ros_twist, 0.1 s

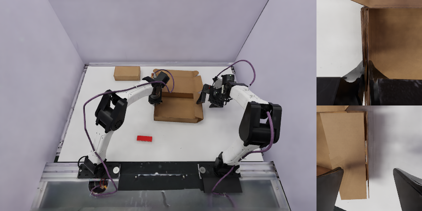R 363 -275 84, 39 33 -86, -8 -92 -38, 85. L 386 22 44, 34 -3 -94, -7 -100 0, 6. Camera -108 13 853, 51 -1 -86, 0 -100 1

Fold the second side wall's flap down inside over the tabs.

right_twist: {linear: {x: -0.002, y: 0.035, z: -0.010}, angular: {x: 0.05, y: 0.06, z: -0.07}}
right_gripper: {position: 0.075}
left_twist: {linear: {x: 0.000, y: 0.000, z: 0.000}, angular: {x: 0.00, y: 0.00, z: 0.00}}
left_gripper: {position: 0.000}
